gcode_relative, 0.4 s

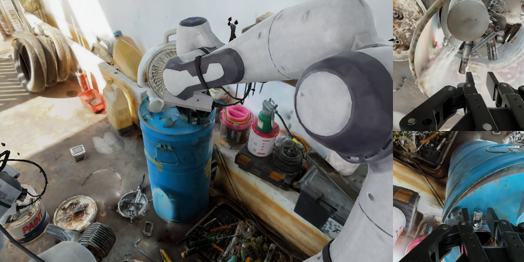R 583 -26 572, 10 -4 -99, 29 96 -1, 28. L 552 697 173, 36 6 -93, -18 98 0, 23. Camera -110 5 1150, 74 -4 -67, -3 -100 2

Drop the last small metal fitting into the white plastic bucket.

T1 G91 G1 X-0.2 Y0.0 Z-10.1 A0.0 B0.0 C0.0 S28.3
T2 G91 G1 X0.0 Y0.0 Z0.0 A0.0 B0.0 C0.0 S22.5
